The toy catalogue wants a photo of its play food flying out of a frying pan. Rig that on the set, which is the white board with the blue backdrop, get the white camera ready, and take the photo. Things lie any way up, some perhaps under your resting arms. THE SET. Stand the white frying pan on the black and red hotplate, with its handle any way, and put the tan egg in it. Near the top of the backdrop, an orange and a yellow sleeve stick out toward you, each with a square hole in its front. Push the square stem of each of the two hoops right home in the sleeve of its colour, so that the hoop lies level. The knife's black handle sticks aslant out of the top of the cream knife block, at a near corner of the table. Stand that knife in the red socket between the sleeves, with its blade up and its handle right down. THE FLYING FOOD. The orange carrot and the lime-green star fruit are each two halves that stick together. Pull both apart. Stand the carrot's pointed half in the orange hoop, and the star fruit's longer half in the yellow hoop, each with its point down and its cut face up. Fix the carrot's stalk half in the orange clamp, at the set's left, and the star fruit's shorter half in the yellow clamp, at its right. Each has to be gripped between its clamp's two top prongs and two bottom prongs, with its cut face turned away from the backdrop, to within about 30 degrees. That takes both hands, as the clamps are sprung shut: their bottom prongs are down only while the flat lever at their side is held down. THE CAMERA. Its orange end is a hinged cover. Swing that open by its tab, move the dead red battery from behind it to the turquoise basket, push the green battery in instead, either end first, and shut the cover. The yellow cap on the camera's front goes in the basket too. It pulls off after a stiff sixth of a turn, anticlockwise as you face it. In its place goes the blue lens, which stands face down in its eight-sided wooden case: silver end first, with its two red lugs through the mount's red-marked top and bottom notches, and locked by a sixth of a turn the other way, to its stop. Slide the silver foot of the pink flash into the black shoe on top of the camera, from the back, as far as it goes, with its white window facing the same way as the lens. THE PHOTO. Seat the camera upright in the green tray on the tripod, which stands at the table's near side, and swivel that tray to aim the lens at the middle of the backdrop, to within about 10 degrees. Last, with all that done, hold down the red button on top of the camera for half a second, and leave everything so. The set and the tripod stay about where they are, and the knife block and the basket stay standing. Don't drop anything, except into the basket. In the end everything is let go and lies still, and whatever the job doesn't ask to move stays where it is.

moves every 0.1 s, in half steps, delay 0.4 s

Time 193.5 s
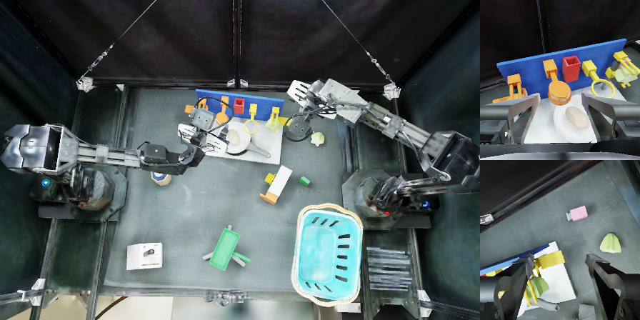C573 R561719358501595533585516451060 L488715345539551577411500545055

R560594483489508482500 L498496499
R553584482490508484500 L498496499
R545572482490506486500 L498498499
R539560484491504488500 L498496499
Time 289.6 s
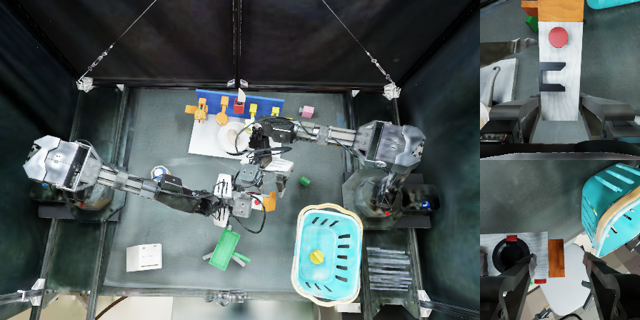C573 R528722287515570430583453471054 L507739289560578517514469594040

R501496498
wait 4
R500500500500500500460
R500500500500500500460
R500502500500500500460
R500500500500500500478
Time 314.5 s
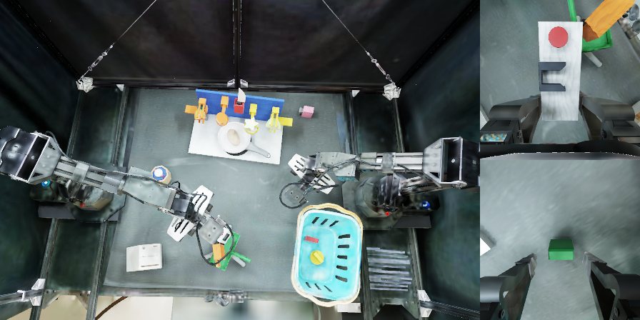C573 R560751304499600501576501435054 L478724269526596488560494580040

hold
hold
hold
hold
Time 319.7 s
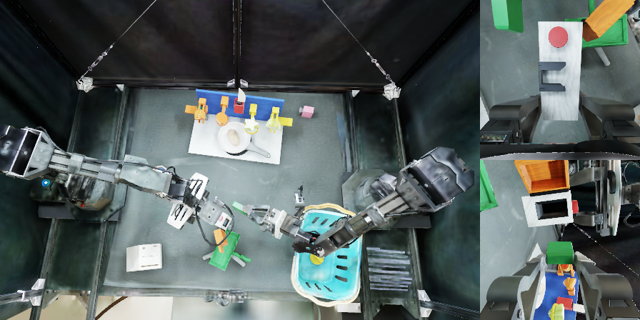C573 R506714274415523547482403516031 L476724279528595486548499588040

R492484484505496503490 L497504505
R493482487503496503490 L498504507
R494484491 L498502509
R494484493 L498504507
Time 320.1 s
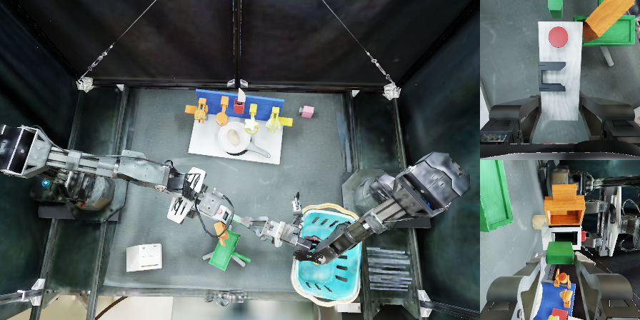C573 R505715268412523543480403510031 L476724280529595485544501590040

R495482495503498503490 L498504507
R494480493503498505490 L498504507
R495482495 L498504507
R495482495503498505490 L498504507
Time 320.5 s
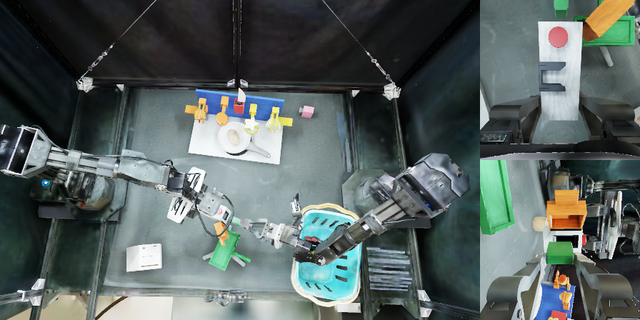C573 R505715267412523542479403510031 L476724280529595485544501590040

R495482495 L498504507
R495482495 L498504507
R495484497 L498502507
R494484493 L497502503
R495484497
R495484495
R495484495
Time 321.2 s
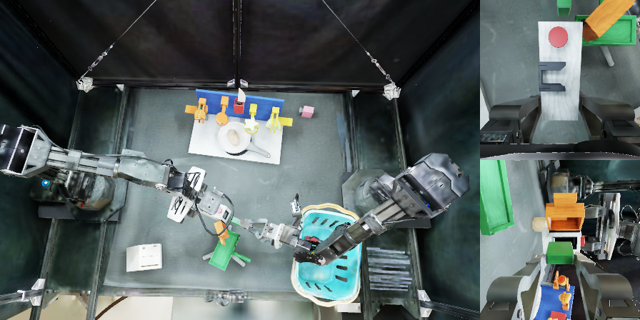C573 R505715267412522542480403510031 L476724281529595485543501590040

R495482495
R495484497
R495482497
R495482497
R495482497
R495482497
R495486497
R498490499
R499492496
R500492498
R500492498
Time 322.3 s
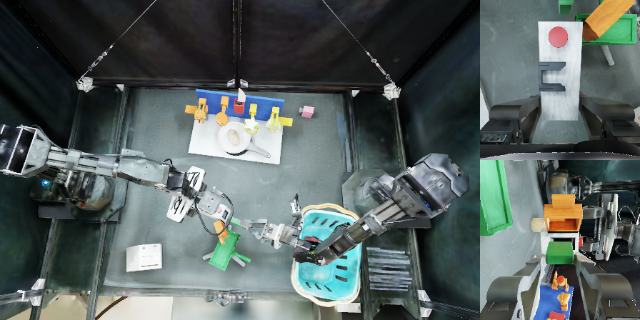C573 R504714267412521542481402509031 L475724281528595485543501590040

R494490500502502500490
R485484506501506496490
R484484508500506494490
R490490509499506496490
R494494510
R496494507
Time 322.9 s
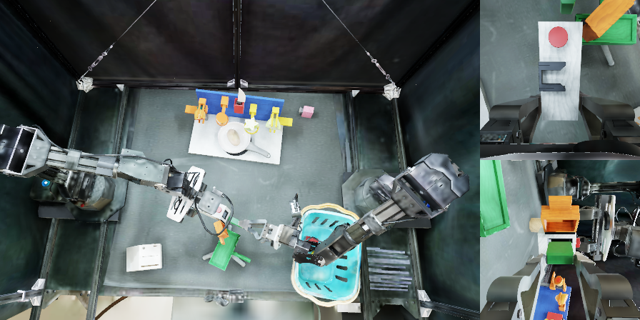C573 R504713267412521543480402507031 L475724281528595485543501590040

R496494507
R497496505
R498498509
R498496509
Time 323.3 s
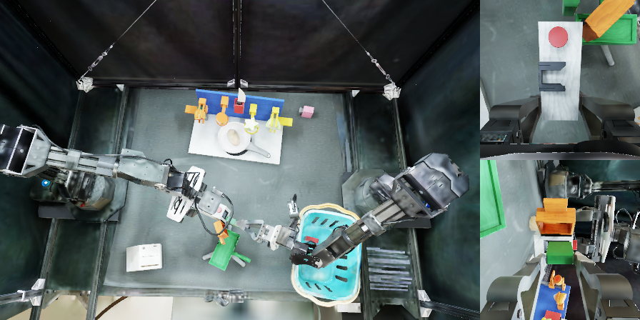C573 R502712267413523544478403508031 L475724281528595485543501590040

R498498507
R498498507
R498498507
R498496507
R498498507
R498496507
R498496507
R498498509
R498496507
R498498507
R498498507
R498496509
R498496507
R498496509
R498496509
R498496509
R498496509
R498496507
R497498505
R499496504
R499496502
hold
R497498503
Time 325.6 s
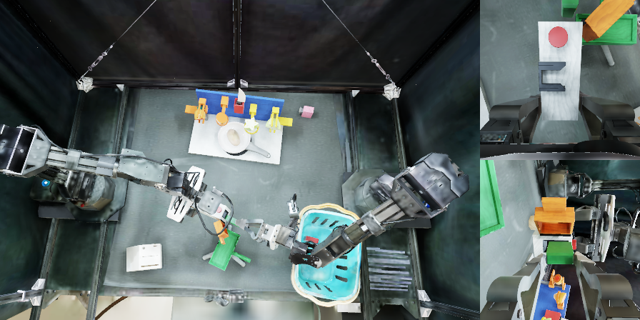C573 R502712267413523544478403508031 L475724281528595485543501590040

R493500506
R491500504
R491502504
R490504502
R491504504
R491502504
R491502504
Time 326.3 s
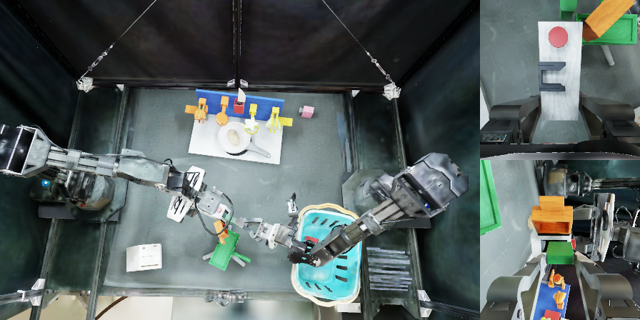C573 R501711268414523545478403508031 L475724281528595485543501590040

R490504502
R489504505
R490504502
R491502504
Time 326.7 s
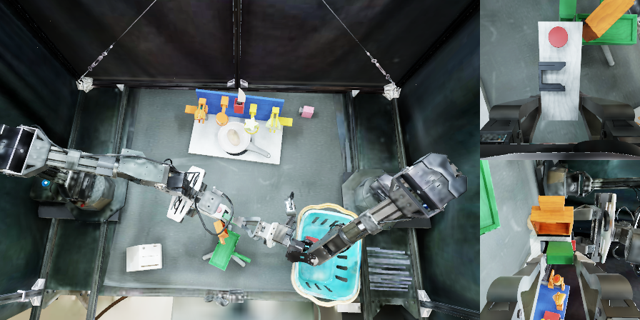C573 R500712269414523545478403508031 L475724281528595485543501590040

R491502506
R491502506 L502498501
R491500506
R492500508 L504498499
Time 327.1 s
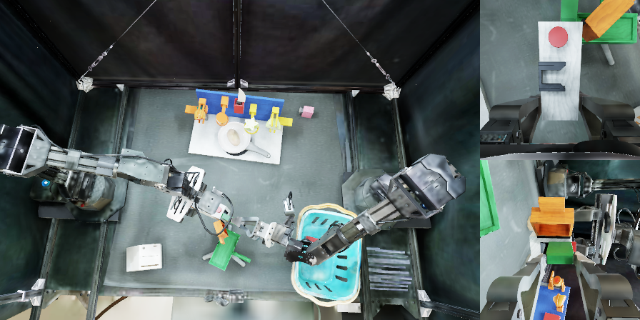C573 R499712269413523544478403508031 L475724281528595485544501590040

R492500510 L502498500
R494500510499502502490 L504498501
R494500510 L506496499
R495502512 L506496500
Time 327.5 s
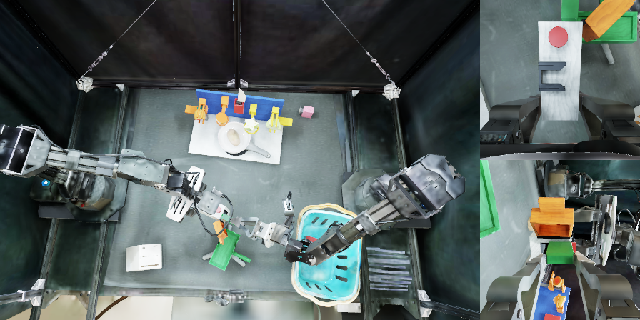C573 R499712269413523544478403508031 L475725281528595485544501590040

R497500511 L504496501
R497502513 L504496499
R497504513 L506496500
R498504515 L506496500
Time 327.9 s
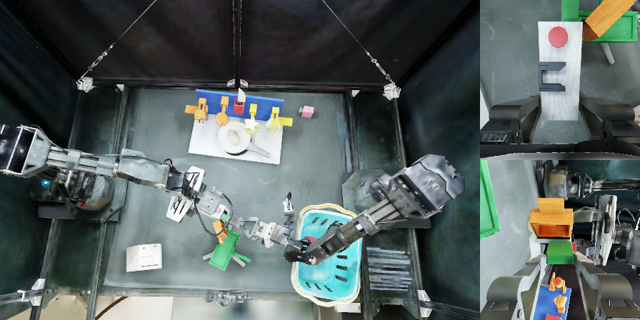C573 R499712269413523544479403509031 L475725281528595485544501590040

R496504516 L504496501
R496504516 L504496499
R498506517 L506496499
R499508519 L504498499
R499508519 L504496501
R499508519 L506496499
R499508519 L506496499
R499508519 L504498501
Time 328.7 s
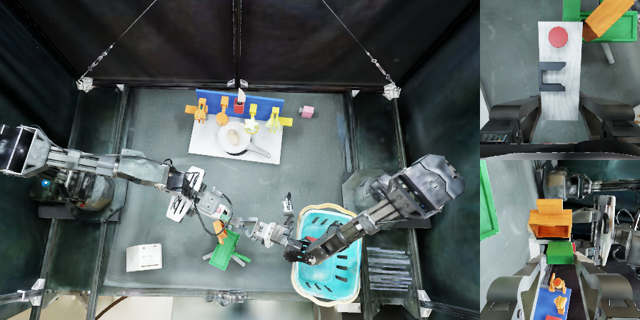C573 R499712268413523543479403509031 L475725281527595485544501590040

R498508517 L504498501
R499508519 L506496499
R499508519 L506496499
R499508519 L504496501
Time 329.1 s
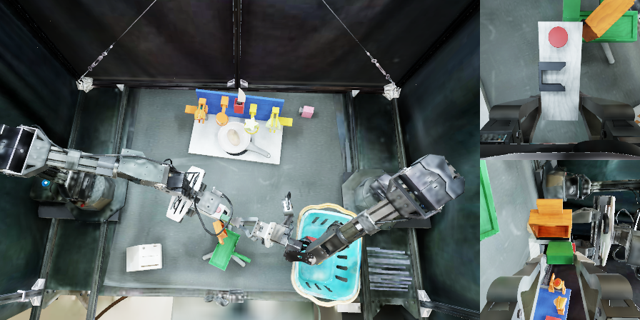C573 R499712269413522543480403509031 L475725281527595485544501590040

R499508519 L504498499
R500500500500500500490 L504496499
L506496500
L504498501
L506496499
L506496499
L504496501
L504496501
L504496499
L506496499
L506496500
L504496499
L506496499
L504498499
L506496499
L504498499
L506496499
R500504502 L506498499
R500506502 L504498499
R498506499 L506496499
R495504497 L506496499
R493500496 L506496499
R493494498 L506496500
R494494501 L508494498
R496492507 L508496498
R498490509 L508496498
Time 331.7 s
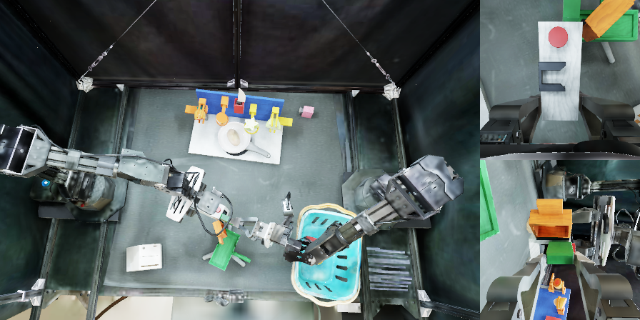C573 R498713269413522544480402509031 L474725281527595485544501590040

R500492515 L508496498
R502496514499502502490 L508496498
R503502514 L508494498
R501502510 L508494498
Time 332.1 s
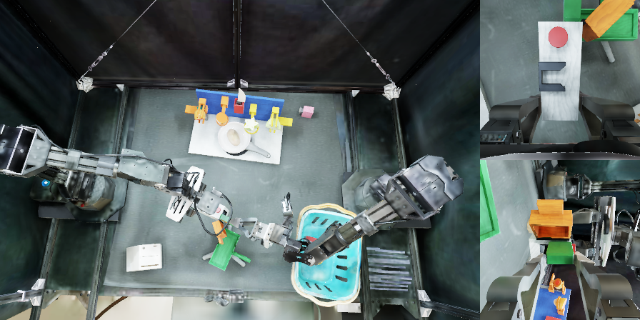C573 R498713268413523543479403509031 L474725281527595485544501590040

R499506511 L508496498
R496502509 L508496498
R496498509 L508496498
R496498509 L508496498
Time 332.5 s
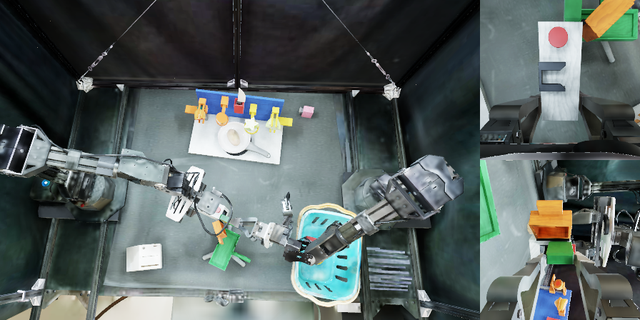C573 R498713268412522543480403510031 L474725281527595485544501590040

R496500509 L508494498
R494498510 L508494498
R494498510 L508494498
R494500510 L508496498
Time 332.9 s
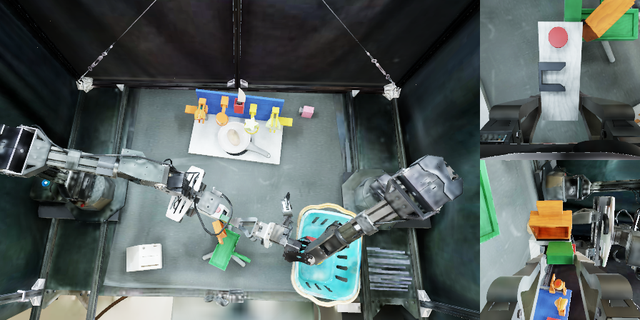C573 R498713268412522543480402509031 L474725282527595486544501590040

R494498510 L508494498
R495498512 L508496498
R494498510 L508494498
R495498512 L508494498
R493498512 L508496498
R500500500500500500490 L508494498
L510492498
L508496498
L508494498
L508494498
L508496500
L508494498
L508494498
L510492498
L508496498
L508494500
L508494498
L508494498
L508494498
L508494498
L508494498
L508494498
L508494498
L508494498
L508494498
R504500499 L508496498
R505498497 L508494498
R513498493 L508494498
R520494489 L508494498
R522494488 L506494499
R521492486 L506496499
R515492488502500500490 L503496497
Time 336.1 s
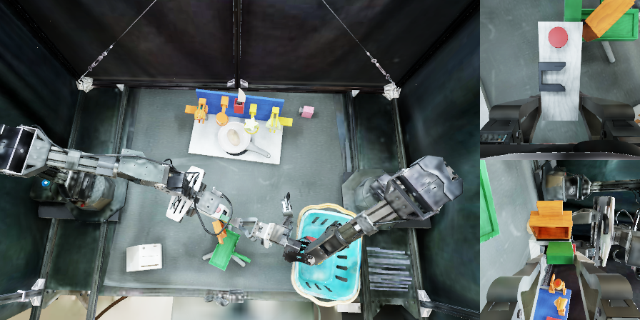C573 R498713268413522544480402509031 L474725282527595486544501590040

R510492489504502499490 L503496497
R508494492 L504496499
R503494489 L504496499
R503496487 L504496499
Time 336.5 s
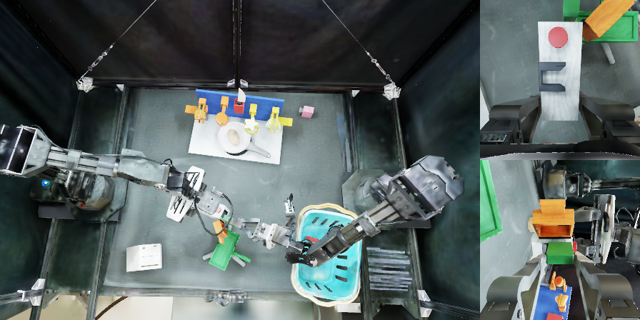C573 R500713268413522545480402509031 L475725281528595485544501590040

R503496487 L504496499
R503496487 L502496500
R502496485 L504496499
R503496487 L504496499
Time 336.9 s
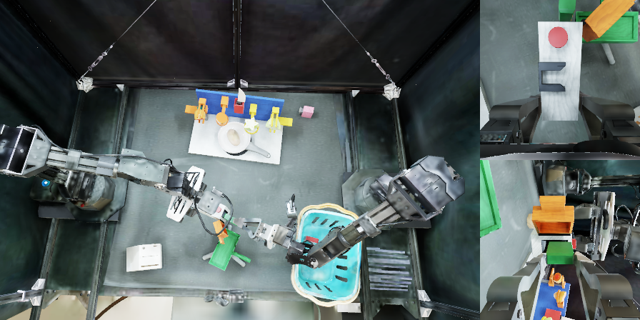C573 R501712268414522547480402508031 L475724281528595485544501590040

R503498487 L504496499
R503498489 L501496498
R503498487 L502496500
R503498487 L504496499
R503498487 L504496499
R503498487
R503498487 L504496499
R503498487 L502496500
R503498487 L502496500
R503498487 L502496500
R503498489 L504496499
R503498487 L504496499
R505498486 L502496500
R503498487 L502496500
R503498487
R503498487 L502496500
R503498487 L502496500
R505498486
R503498487
R503498487
R505498488
R509494487498494499490
R511492487497494497490
R511492487
R510494489
R510494489
R508496490
R508494490
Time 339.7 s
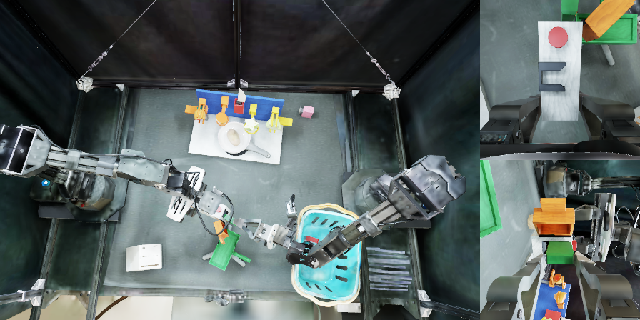C573 R501712268414523546479403509031 L475724281528595485544501590040

R508494490
R508494490
R510494489
R508494492
R508496492
R507498494
R507498494
R505498495
